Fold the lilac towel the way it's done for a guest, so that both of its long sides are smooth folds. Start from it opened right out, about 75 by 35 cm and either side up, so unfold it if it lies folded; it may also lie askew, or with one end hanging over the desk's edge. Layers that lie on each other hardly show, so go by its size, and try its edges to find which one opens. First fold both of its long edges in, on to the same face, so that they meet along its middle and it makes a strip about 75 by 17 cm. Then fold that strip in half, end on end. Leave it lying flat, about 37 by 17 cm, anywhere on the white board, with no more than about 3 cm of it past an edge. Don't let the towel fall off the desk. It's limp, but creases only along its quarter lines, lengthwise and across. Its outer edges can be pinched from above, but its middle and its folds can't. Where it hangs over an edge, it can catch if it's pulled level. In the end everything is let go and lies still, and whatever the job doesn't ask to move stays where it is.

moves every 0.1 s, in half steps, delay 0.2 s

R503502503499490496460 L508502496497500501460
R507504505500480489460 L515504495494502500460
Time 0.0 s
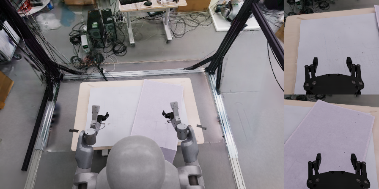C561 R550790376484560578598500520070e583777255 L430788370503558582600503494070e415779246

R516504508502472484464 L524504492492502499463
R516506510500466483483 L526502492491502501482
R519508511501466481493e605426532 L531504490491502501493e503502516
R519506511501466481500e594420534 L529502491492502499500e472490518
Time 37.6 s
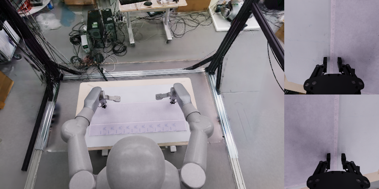C561 R561823413499597523494477597026e576728326 L426823404499598521507521402025e417727318

hold
hold
hold
R500502500499498502475 L500502500502500501474
R500500500499498502475 L500502500502500501474
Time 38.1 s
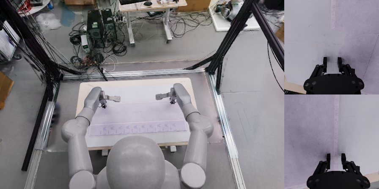C561 R561823413499597523494477597026e576729326 L426823404499598521507521402026e417727318

R500500500500500500485 L498502499499500502484
R498498499500500500492 L496500499499498502492
R500498500500500500492 L498500499500500500492
R500498500500500500492 L498500499500500500492
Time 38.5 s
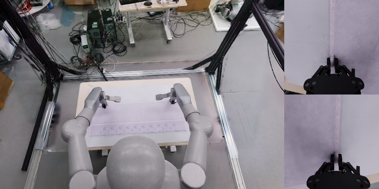C561 R561823413498597523493477597009e576729326 L427824404499598521506521403009e417727318

hold
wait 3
R494478504504500499492 L494476504504500499492
R488456509508500501492 L487454508508500501492
R469440521510500502492 L467438522511500500492
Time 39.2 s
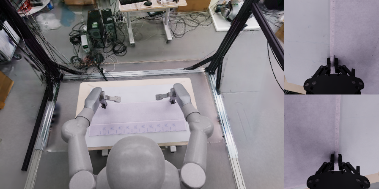C561 R561822413499597523494477597009e577727326 L426823404499598522506522403009e416726318

R456436529511500500492 L452436532511500500492
R454432511511500500492 L452432515510500502492
R463430491506500500492 L460430492508500501492
R485442465 L483440464
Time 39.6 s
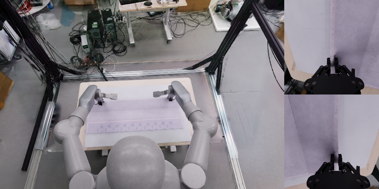C561 R553810415499596529494471595009e582722325 L419811407498596528506528404009e408719315

R498456446 L496452447500500500492
R506472453 L504470455
R505486451498498499492 L505484451498500499492
R506496436496500499492 L504494436496500501492
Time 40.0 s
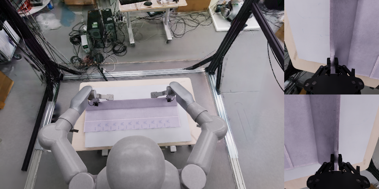C561 R551801407498595530494470595009e591716321 L417802399499596529506529404009e396712308

R505500444 L505496446
R506512449494500500492 L504508453496500499492e472508473
R506526443491500501492 L503524444492500499492e475516474
R505526451492500499492e521516484 L504526448492500499492
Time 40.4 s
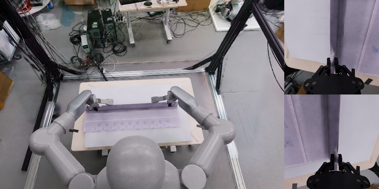C561 R552801396498596527494473596009e598715317 L417802388498597526505526404009e390710303

R506536460490500498492 L504532461492500499492
R504542465489500500492 L503540467490500498492
R503542467489500500492 L503544467490500498492
R504532476492500499492 L503536474492500499492
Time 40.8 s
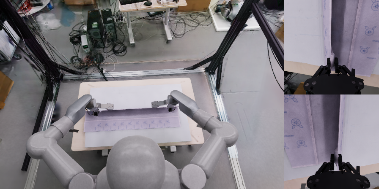C561 R552806388498598522494478597009e600717315 L418806380499598521506521402009e387712300

R504530484492500497492 L504528484494500500492
R503528491494500498492 L501524492494500500492
R503526492494500500492 L500524494494500500492
R502520494494500500492 L501520496494500500492
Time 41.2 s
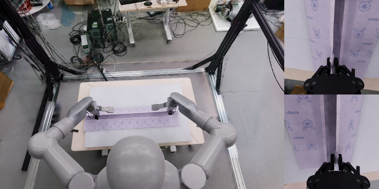C561 R553813383499599516493484599009e600719315 L418814375499599514506514401009e388714301

R504518495 L501516496
R502518494496500499492 L501514496496500501492
R502520494494500498492 L501516496
R502518494 L501516496496502501492
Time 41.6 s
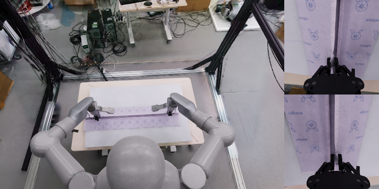C561 R553816382498599512493487599009e598721316 L418817374499599511507511401009e390716302

R503512497 L501510498
R503506499
R502504501
hold
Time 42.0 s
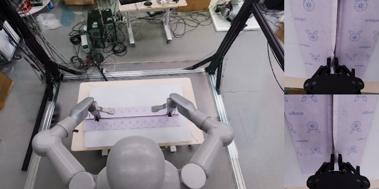C561 R553818382499599511493489599009e597722317 L418819373499600509506509401009e391717303

hold
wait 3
R504478501500500500514 L496480499503496499514
R508458501500500500514 L494462498503494497514
R509454503500502500512 L489460502510484491511
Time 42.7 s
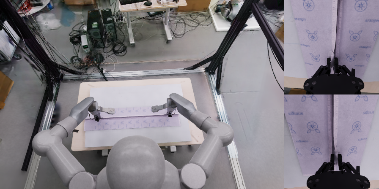C561 R553817381499599510493490599010e598721316 L418818373499600509506509401010e390716302

R511466504 L488470504514476486500
R512472502 L482480498514470484500
R515474501 L481486495514470484500
R516476502 L477492494514470484500
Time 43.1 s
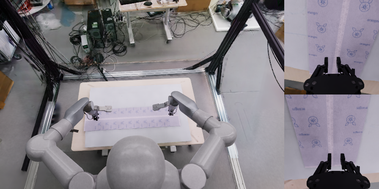C561 R555811382499600510494490599021e600718315 L416812374506598517522516404020e384715295

R518478502 L474498495514470484500
R521478501 L475502493514470484500
R521480501e511476493 L475504493514470484500
R523482502e509476493 L476506491514470484500
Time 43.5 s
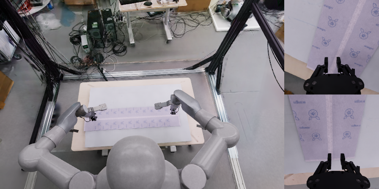C561 R559807382499600510494490599021e602715314 L411811374512594530544522413020e378718285

R524482504 L476508491514470486500
R525486503 L476510491514470484500
R525488501 L477510492514472484500
R525488501 L476510491514472484500
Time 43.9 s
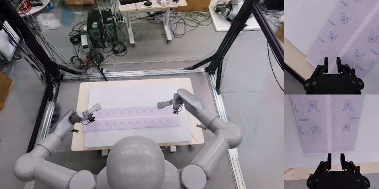C561 R563804382499599510494490599021e603713313 L407812373514590542562525425020e374720277

R526488503 L479510492514472484500
R526488503 L477510494514470484500
R527488501 L479510492514470484500
R527490501e507480492 L479510492514472484500
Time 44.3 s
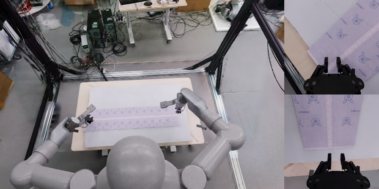C561 R568802383499599510494490599021e606711311 L402814373514581556581524446020e372722269

R527490501e506480494 L479510492512472483500
R528486506 L477510494514472484500
R526486505 L479508494514472484500
R527488501 L477510492514472484500
